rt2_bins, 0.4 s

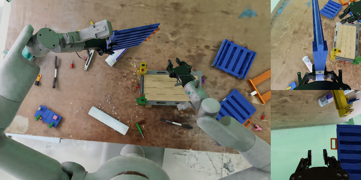R 495 -87 308, 71 43 -56, -42 89 15, 28. L 512 158 398, 37 -62 -69, -91 -41 -12, 16. Camera 265 32 1150, 12 2 -99, 16 -99 0

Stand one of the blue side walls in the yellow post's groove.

0 128 90 112 152 154 114 158 128 128 128 128 128 128 255
